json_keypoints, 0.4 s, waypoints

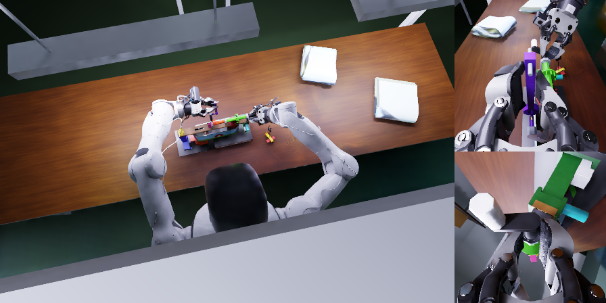R 511 -193 193, 40 48 -78, -88 -2 -47, 18. L 554 -18 300, 0 -99 -12, -100 0 0, 10. Camera 63 16 1425, 23 -4 -97, -20 -98 -1
{"right": {"points": [463.5, -250.7, 286.4, 528.1, -192.4, 201.6, 494.4, -193.3, 183.8]}, "left": {"points": [553.5, 100.7, 315.0, 538.8, -18.4, 300.1, 568.7, -18.3, 300.0]}}

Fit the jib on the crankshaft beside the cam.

{"right": {"points": [463.5, -250.8, 286.4, 522.1, -192.7, 198.4, 500.6, -193.3, 187.0]}, "left": {"points": [552.6, 86.6, 300.4, 543.2, -32.3, 284.4, 563.2, -32.3, 284.5]}}
